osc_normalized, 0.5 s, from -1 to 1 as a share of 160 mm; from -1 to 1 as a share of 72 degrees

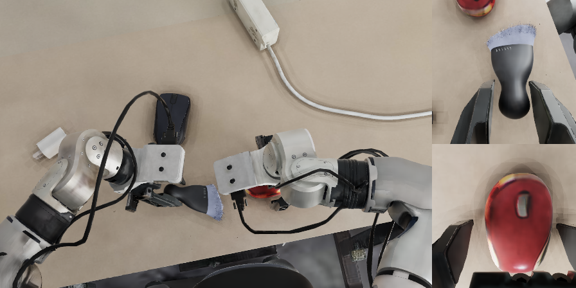R 244 -73 16, -3 3 -100, 99 10 -3, 73. L 235 73 58, -22 -62 -75, -97 23 10, 29. Camera 73 33 934, 25 -3 -97, -11 -99 0

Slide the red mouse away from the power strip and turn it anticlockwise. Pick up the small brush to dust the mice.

[0.007, 0.012, -0.001, -0.004, -0.007, -0.024, -0.01, -0.001, 0.002, -0.002, 0.001, 0.001, 0.001, 1.00]
